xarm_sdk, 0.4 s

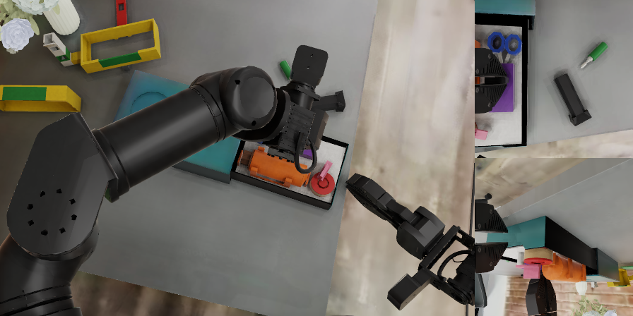R 402 -172 33, 77 54 -34, 28 19 94, 13. L 488 -59 81, 18 -8 -98, -43 -90 -1, 8. Camera 197 81 901, 31 -4 -95, -12 -99 0
right.set_servo_cartesian([401.9, -172.4, 33.0, 109.7, -0.1, 125.0])
right.set_gripper_position(102)
left.set_servo_cartesian([488.0, -59.2, 80.6, -179.6, -11.6, -25.5])
left.set_gripper_position(65)

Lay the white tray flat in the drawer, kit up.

right.set_servo_cartesian([402.0, -172.5, 33.1, 109.7, -0.1, 125.0])
right.set_gripper_position(91)
left.set_servo_cartesian([492.0, -50.7, 54.8, -179.4, -11.6, -25.5])
left.set_gripper_position(0)
